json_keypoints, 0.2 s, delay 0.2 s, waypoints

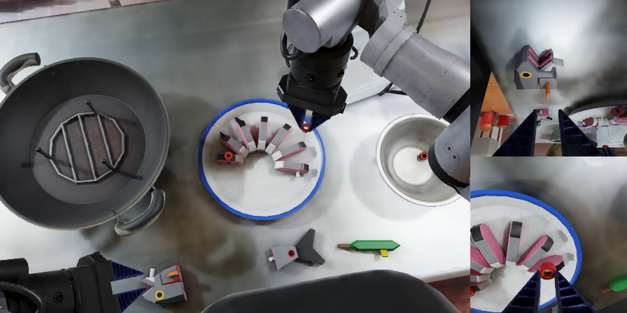R 426 -180 111, -15 -3 -99, -52 -85 10, 17. L 187 181 93, 6 -54 -84, 99 11 1, 25. Camera 155 11 838, 30 -5 -95, -17 -99 0
{"right": {"points": [444.3, -176.3, 229.7, 435.8, -164.4, 109.2, 416.8, -195.5, 113.1]}, "left": {"points": [179.9, 246.1, 193.5, 209.9, 183.5, 93.1, 164.9, 178.7, 92.9]}}

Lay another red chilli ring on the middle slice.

{"right": {"points": [463.8, -108.8, 217.9, 464.2, -101.2, 97.7, 454.1, -118.4, 98.3]}, "left": {"points": [181.2, 247.2, 193.4, 211.0, 184.4, 92.8, 165.1, 179.4, 92.9]}}
